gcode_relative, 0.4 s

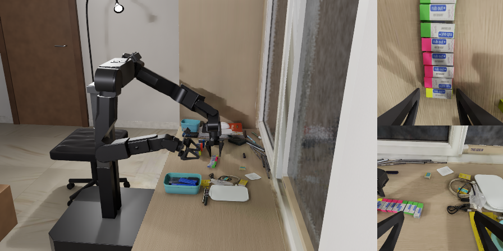R 446 -236 105, 94 -1 -34, 0 -100 3, 99. L 532 -57 16, 8 -19 -98, -99 13 -10, 50. Camera 545 -1772 813, -9 94 -34, 100 9 0

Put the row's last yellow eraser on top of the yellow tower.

T2 G91 G1 X0.0 Y0.0 Z0.0 A0.0 B0.0 C0.0 S25.7
